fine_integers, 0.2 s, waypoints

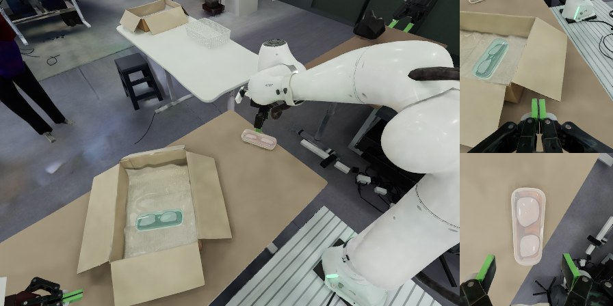R 560 -523 107, 0 0 -100, 42 -91 0, 82. L 422 254 146, -20 -79 -58, -97 24 0, 0. Camera 154 1 752, 47 -40 -79, -65 -76 0
56009,-52315,10719,-30628,-6832,28,8217,42188,25382,14562,14105,-18092,7216,0

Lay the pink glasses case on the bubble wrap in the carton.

56012,-52319,7725,-30601,-6861,0,8260,42229,25402,14530,14096,-18071,7283,0
